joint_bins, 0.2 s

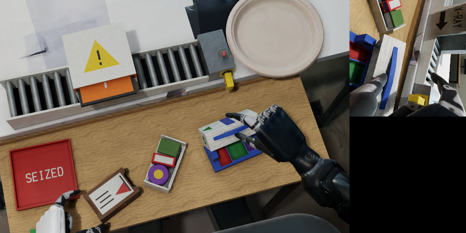R joints -20 -37 44 8 -40 -7 -38, 432 -100 51, 49 73 -47, 42 28 86, 59, tips -17 73 179, -18 148 188, -23 86 125, -40 84 125, -57 84 117. L joints 6 0 22 -26 45 6 -47, 324 215 0, 40 -78 -48, 89 45 1, 76, tips 21 78 170, 21 171 173, 26 105 118, 46 107 114, 62 108 107. Camera 123 74 1121, 31 -5 -95, -17 -99 0

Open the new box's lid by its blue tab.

119 132 128 142 131 122 128 158 128 128 128 128 128 128 128 128 128 128 128 128 128 128 128 128 128 128 128 128 128 128 222 128 128 128 128 128 128 128 128 128 128 128 128 128 128 128
